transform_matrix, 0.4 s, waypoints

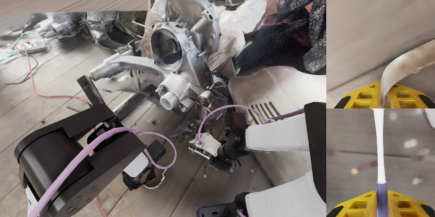R 180 -249 98, 4 7 -100, 80 -61 -1, 10. L 153 34 34, -3 0 -100, 30 -95 -1, 6. Camera 50 -2 726, 51 -11 -86, -12 -99 6
right matrix: 0.605 0.795 0.040 0.180 0.792 -0.606 0.071 -0.249 0.081 -0.011 -0.997 0.098; gripper: 0.010
left matrix: 0.953 0.303 -0.026 0.153 0.303 -0.953 0.005 0.034 -0.023 -0.013 -1.000 0.034; gripper: 0.006

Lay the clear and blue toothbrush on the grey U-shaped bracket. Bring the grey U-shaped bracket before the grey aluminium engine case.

right matrix: 0.604 0.796 0.040 0.180 0.793 -0.605 0.071 -0.249 0.081 -0.011 -0.997 0.098; gripper: 0.000
left matrix: 0.951 0.308 -0.004 0.155 0.308 -0.951 0.004 0.032 -0.003 -0.005 -1.000 0.032; gripper: 0.000
